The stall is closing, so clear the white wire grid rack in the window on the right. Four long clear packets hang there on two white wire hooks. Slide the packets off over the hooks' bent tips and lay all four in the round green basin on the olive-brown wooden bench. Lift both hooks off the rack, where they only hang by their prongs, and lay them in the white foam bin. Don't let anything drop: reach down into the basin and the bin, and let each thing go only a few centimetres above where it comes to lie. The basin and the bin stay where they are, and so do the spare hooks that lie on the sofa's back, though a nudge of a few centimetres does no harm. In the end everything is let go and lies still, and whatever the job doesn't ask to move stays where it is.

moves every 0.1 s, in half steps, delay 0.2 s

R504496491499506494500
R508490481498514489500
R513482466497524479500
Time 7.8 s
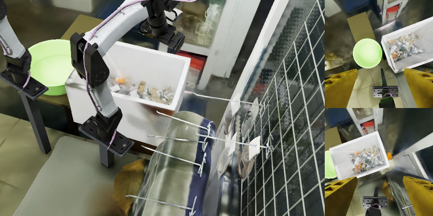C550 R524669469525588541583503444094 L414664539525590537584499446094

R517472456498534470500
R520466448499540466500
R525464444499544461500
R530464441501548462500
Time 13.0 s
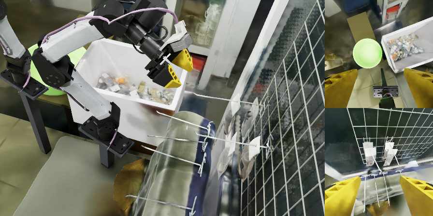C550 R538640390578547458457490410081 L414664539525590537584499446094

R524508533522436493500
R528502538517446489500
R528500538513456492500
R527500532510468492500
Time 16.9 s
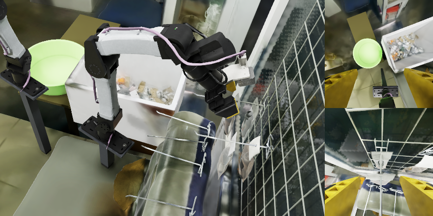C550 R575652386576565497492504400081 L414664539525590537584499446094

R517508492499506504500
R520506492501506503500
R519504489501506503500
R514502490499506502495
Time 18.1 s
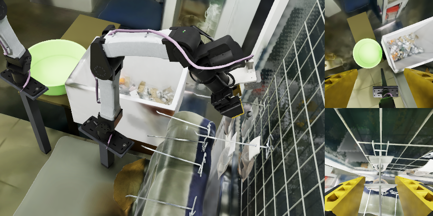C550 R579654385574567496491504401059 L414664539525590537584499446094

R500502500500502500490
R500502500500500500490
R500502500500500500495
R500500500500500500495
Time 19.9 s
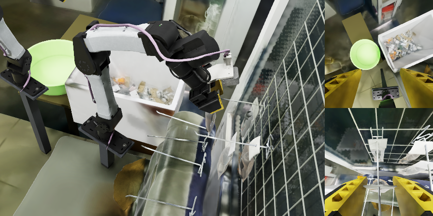C550 R563652385575566492487503401052 L418669534529589535579498439078

R429496520502492501500 L534510477507520490500
R437494518503492502500 L534510477507520490500
R442492519503492502500 L535508480505520489500
R445490518502492504500 L535508480505520489500
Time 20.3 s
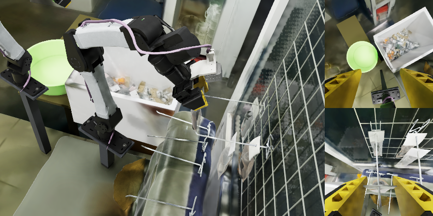C550 R552651385575566492486503401052 L422672530534588534574497433078

R439488531505490503500 L535510480505522489500
R432486544508488503500 L536510478505522489500
R438506569518484509500 L536508478505522489500
R451520588526482515500 L536508478505522489500
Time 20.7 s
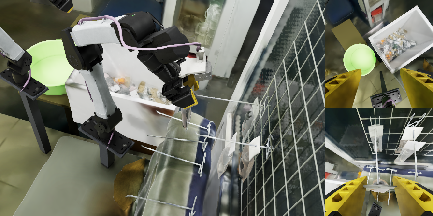C550 R545650386573567493486505401052 L426674527540586532568496427078

R464534598531480518500 L536508478505520489500
R470542600536482522500 L534510477505520489500
R468546596538486523500 L534508477505520489500
R464548594538488525500 L534508477505520489500
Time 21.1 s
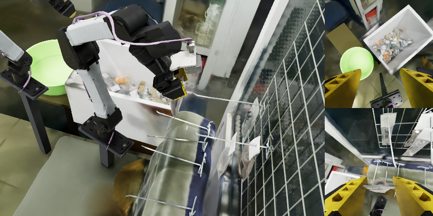C550 R539653397569572504493512401052 L430677523545584529561495421078

R463546593536490526500 L536508478505522489500
R463544593534492528500 L537508477505522489500
R461544587532494531500 L536508478505522489500
R462546583528498533500 L534508477505520489500
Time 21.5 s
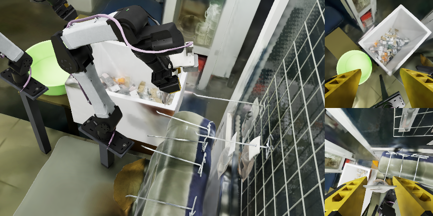C550 R536660412560577521499527404052 L433680519550583526553494416078

R461548577525500535500 L534508477505520489500
R460548574522500536500 L535508475505520489500
R459546569517502535500 L535506475505520489500
R460544567515502536500 L535506475505520489500
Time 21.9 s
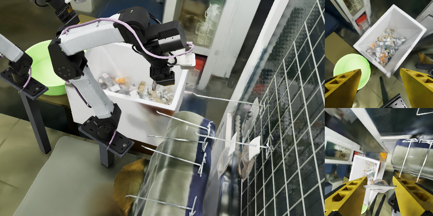C550 R531667427546582535501539408052 L437683515554581522546494411078

R460544567510504535500 L534506477506520487500
R464542565508504534500 L534508477506522487500
R465544563506506535500 L534508477506522487500
R468544563503506535500 L537506477505522489500
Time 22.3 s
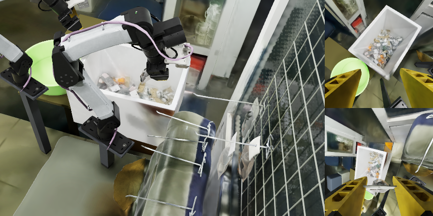C550 R524674440529586542499544410052 L441686512558579519538494408078

R465546563500506536500 L537504477503522488500
R465544563498506535500 L537504477503522488500
R465544561495506533500 L535508475503520488500
R463544559493506532500 L537512474503522488500
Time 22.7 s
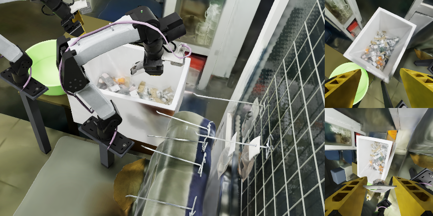C550 R518681452513589544494545411052 L445688508562577515529495404078

R461546558491506532500 L535512475503522488500
R460546557489506531500 L535508475505522489500
R458546556485506531500 L537508477505522489500
R455544557483504529500 L538510475503522488500
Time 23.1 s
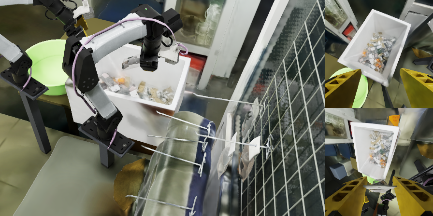C550 R511688463499591541489541409052 L448691504565575510520495402078

R455546554481504528500 L537512477502520489500
R456544552481504526500 L535512475502520489500
R454542551479504524500 L537510474502522489500
R451540552477502523500 L537512474502522489500
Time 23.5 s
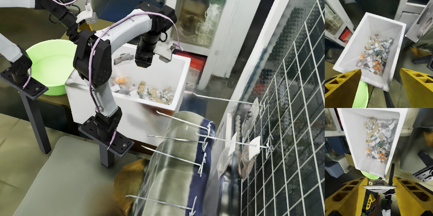C550 R504695473485593533486532406052 L452694501568573506512497401078

R450536553477502521500 L535512475502522489500
R451530552476502518500 L533510476502520489500
R465516532482504512500 L525504483502516489500
R469514525482504512500 L523502484501514491500
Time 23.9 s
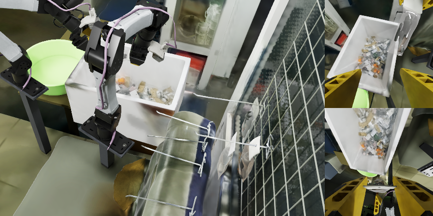C550 R497703481476594523486520403052 L455696498570571501504497400078

R470512516482504512500 L520500484503514492500
R469514518480502513500 L520504484502514494500
R468514508481500511500 L514504486501512496500
R472510503482502512500 L513504487499510494500
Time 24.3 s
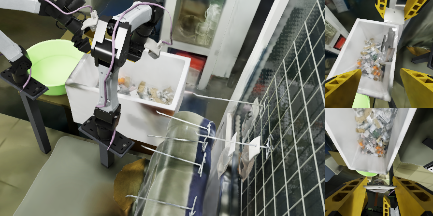C550 R492707489472595517485513402052 L458697496572569498498499400078

R475506498483502511500 L513504487499510494500
R478502497483500511500 L512504486499510494500
R477504495483500511500 L512504486498510496500
R477504492483500511500 L512502486498510496500
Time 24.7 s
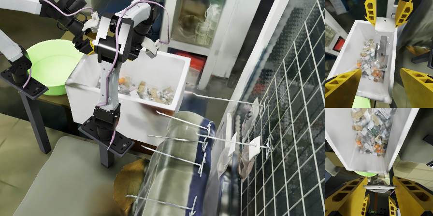C550 R489710493470595512485508401052 L459698495573569497496500400078

R475504491483500511500 L512502486498508496500
R475502491483500511500 L511502488499508497500
R479500488486500510500 L509502489499508497500
R482498483486500510500 L508502491499506497500
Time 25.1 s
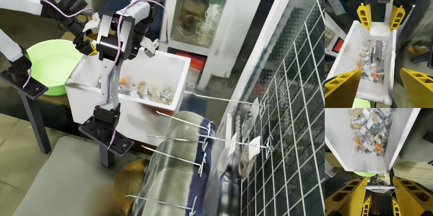C550 R488711495469595509485505401052 L459698495573568496494500400078

R487496480487500508500 L507502493499506497500
R487494480487500508500 L506502492499506497500
R487494480489500509500 L506502492499506497500
R487496480490500508500 L504502493498506499500
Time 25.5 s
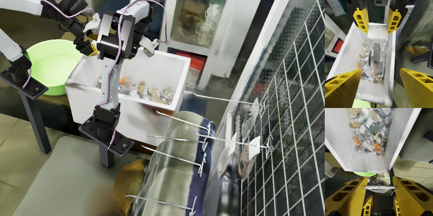C550 R487712496468594508485503401052 L460698494573568495493500400078

R489496481490500508500 L503500495
R491498484492500504500 L502498497
R495498489493500503500 L501496498
R497500493 L500496500
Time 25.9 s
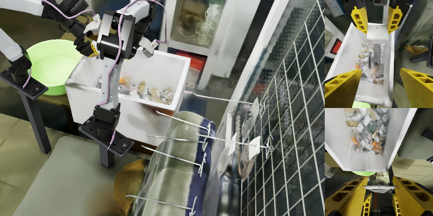C550 R485711495466594506485501401052 L460699493573568493491500400078

L502496501
L502496501
hold
hold
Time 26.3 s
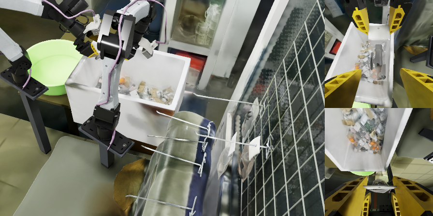C550 R485711493465594503485498401052 L460699493573568492490499400078

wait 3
L514508500
L527518499
L536526500
L537528503
L532524507501492498500
L523520508502492497500
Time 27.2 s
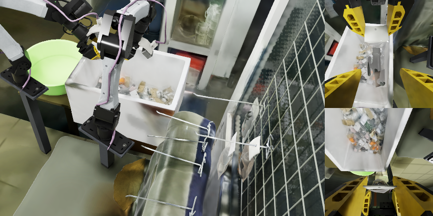C550 R485711493465594503485498401052 L464702492573568490488499401078

L518518509501492498500
L513522509502492501500
L511526505501494503500
L511526505501494503500
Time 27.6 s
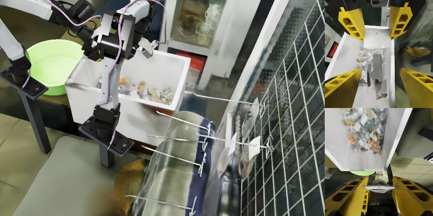C550 R485711493465594503485498401052 L468703492574566491488499401078

L511524505501494503500
L508524506501494503500
L502520504501494503495
L498516506501494503495
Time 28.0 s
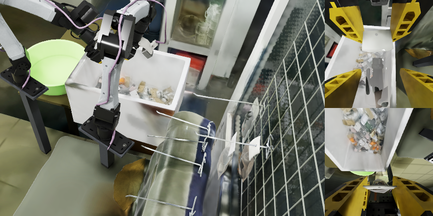C550 R485711493465594503485498401052 L471705491575566491488500401078

L496516507501494503490
L494516506499494504490
L492518504499494504490
L492516504499496504490
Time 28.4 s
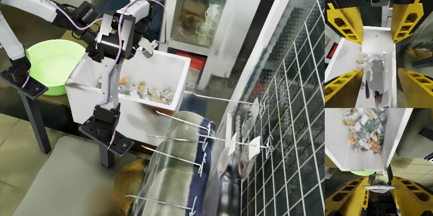C550 R485711493465594503485498401052 L472705492575565491489500401068

L496512502499496504490
L499506502501498503490
L499502502502500501490
L500500500500500500490
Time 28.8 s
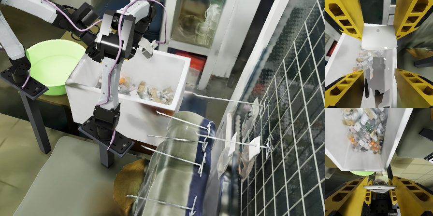C550 R485711493465594503485498401052 L471707492574567493490500400055

L500498500500500500490
L501498498500502500490
L499498497500502500490
L499498497500502500490
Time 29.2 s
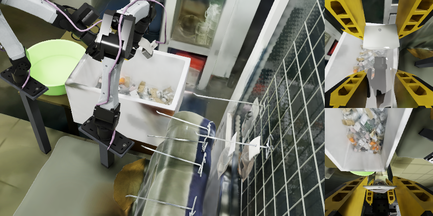C550 R484711493465594503485498401052 L471708492574567494492500400039

L499498497500502500490
L499498497498502499495
L499498497498500499495
L501498498498500499495
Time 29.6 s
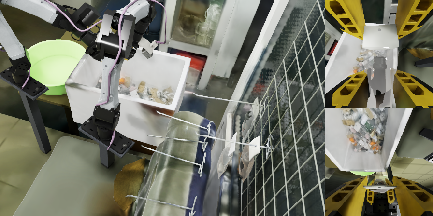C550 R485711493465594503485498401052 L471708492574567494491500400037

L501498498498500499505
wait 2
R500498500500500500529
R500498500500500500529
R500498500502500501517
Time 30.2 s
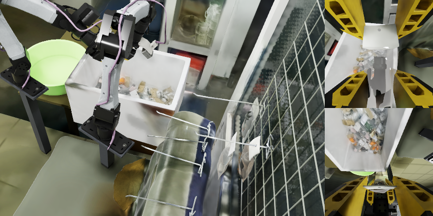C550 R485711493465594503485498401057 L471708492574567493491500400037

hold
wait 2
R514488486509502497500 L482500517501494503500
R527476470516502494500 L465502532501486503500
R540460454525504488500 L444502545499480504500
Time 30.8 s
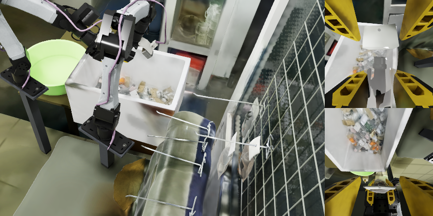C550 R485711493465594503485498401080 L471707492574567493491499400037

R555446450534504484500 L433502554500474507500
R561446437529504481500 L424510572501464513500
R562450438528504480500 L422518571500464514500
R556458444526500479500 L425516558498468513500
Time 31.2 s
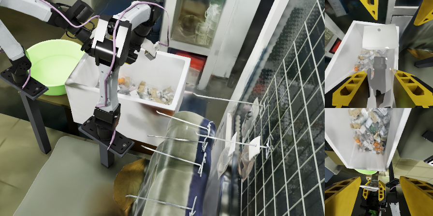C550 R489706487468593517481511402080 L465706497575566498499498400037

R553462442524500478500 L426512557499470512500
R553460442523498472500 L428510558499470512500
R553456442524498471500 L426510557499472512500
R551456440521498468500 L425512556499472512500
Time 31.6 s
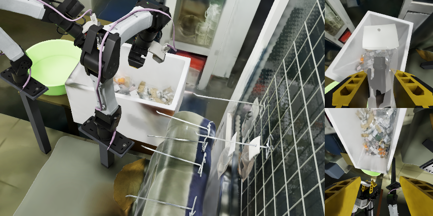C550 R499698478478593531478526406080 L455707508571569509516497401037

R550458435517498468500 L426512554501474513500
R548460436514498468500 L426512550499476512500
R546462434512498467500 L427512548499476512500
R544460433509498465500 L429512549499476512500
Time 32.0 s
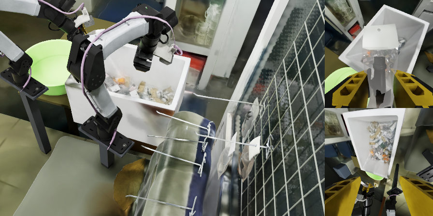C550 R507690468493590542479540411080 L445708518566572520533496406037

R544458433507498464500 L430512547499476512500
R541456434504498462500 L432514548499476512500
R543452435503498459500 L431516550498474511500
R542444437503496456500 L431522550498474511500
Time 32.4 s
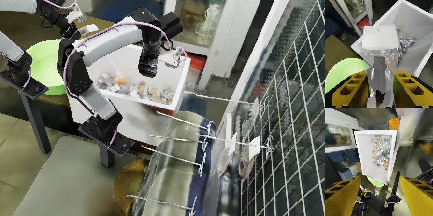C550 R515685457508588546481547414080 L435709526560575529547496412037

R543440435501496455500 L431524553497472512500
R539440437498496456500 L431526553497472512500
R538440439497494455500 L433528554498472513500
R535440437494494455500 L433526558498470513500
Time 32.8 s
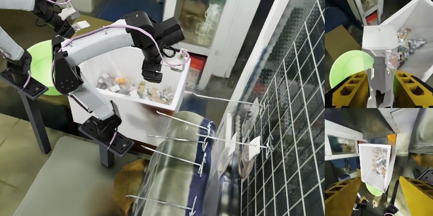C550 R522678444526585545484550415080 L425713534552578535560495420037

R535438437489494455500 L434526560501470513500
R534436438485494454500 L433528561500468514500
R534436438483494453500 L435528562501466513500
R533436436480496453500 L435532562501464513500
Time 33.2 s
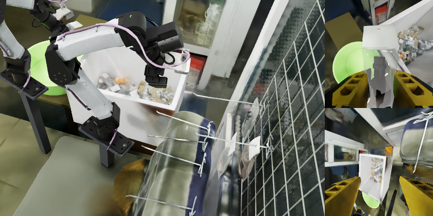C550 R528671432543581540489549414080 L416719541543582538572495431037

R531436434478498454500 L434532564501464513500
R533432436472498455500 L434536564498462513500
R535428432469498453500 L435538562498462513500
R538424429463500454500 L435540562498462513500
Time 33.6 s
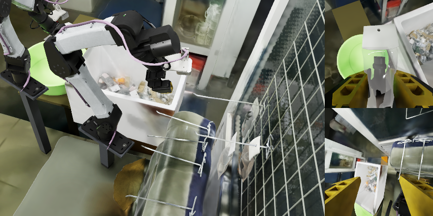C550 R532664420558576531491543410080 L408727548532586540582496443037

R540426426460502455500 L436540561500462514500
R540424426457502457500 L434542560500460514500
R538424424454504460500 L434540560500462514500
R532436444463500468500 L449524548502470511500
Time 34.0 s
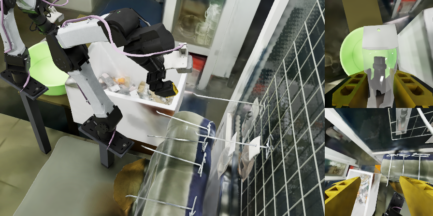C550 R536657408570569516492531405080 L400735555521589540591497459037

R530440448465502470500 L451522545502472511500
R530444448467504473500 L455520540501474510500
R528444447467506473500 L453524538498474511500
R524450456472504477500 L458518530498480511500
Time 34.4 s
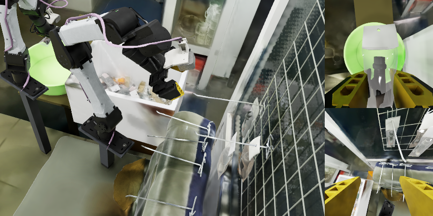C550 R538651400577563506492519402080 L395741560513590541595500470037

R527458460477504480500 L465514525501482510500
R529466464482502483500 L468510522501486510500
R530472465486502486500 L470512521499486509500
R529476467486502488500 L471510519499486509500
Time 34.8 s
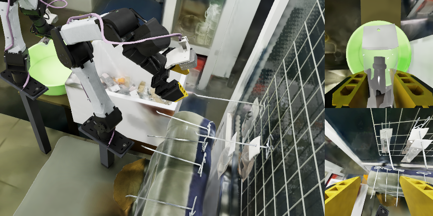C550 R541648394581558499491511401080 L391745565507591540598501479037

R527476470486500488500 L472510517499488509500
R526476472489500488500 L473510516499488509500
R524476471489500488500 L470510516499488509500
R524476475489500488500 L472508513500490507500
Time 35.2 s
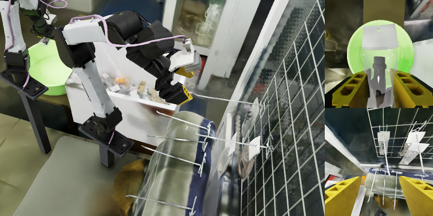C550 R543647391582557497491509401080 L389746566505592539599502483037

R519476482489498488500 L475504512500492507500
R516476487489498488500 L479502510500494507500
R515476488491498489500 L482502509500494507500
R514478490492498490500 L483502508498494506500
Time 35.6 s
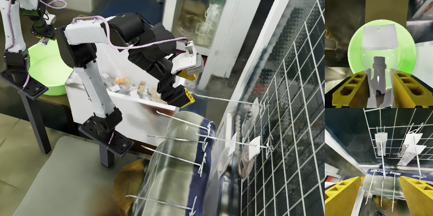C550 R545647389582557496490508401080 L388747567504592539599502485037

R514478490492498490500 L483504508498494506500
R511480491492498490500 L485502504498496506500
R509484494496500492500 L490502501
R504488498 L495502497
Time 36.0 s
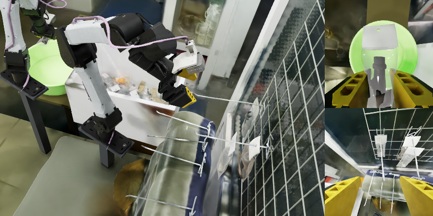C550 R546646388583555495490506401080 L387747569502592540599504487037

R502494501 L498502496
L499502497
hold
hold
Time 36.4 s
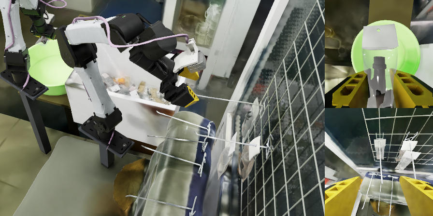C550 R547644388585553494491504401080 L386748569500592540599506488037

hold
hold
R517504499501500503495 L499524502
R533506498501500506495 L496548502
R549510492500502507490 L493572503
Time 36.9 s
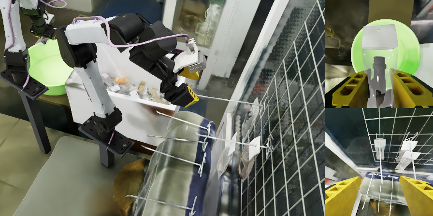C550 R547644388585553494491504401079 L386748568499592539599506488037

R556512484500504507493 L493580503
R558510481498506506500 L492582504506502499500
R558506481498508506500 L494582506508502498500
R560504482496508507500 L493580510510502499500
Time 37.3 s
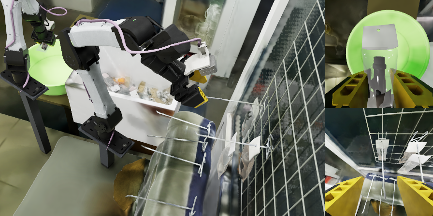C550 R554647388583556498493506400069 L384760568499593536599505489037

R561506480496508507500 L496578509510504499500
R559508479497508508500 L497576512510504499500
R559510479497508508500 L496574517510504499500
R560510482497508508500 L496572521511504498500
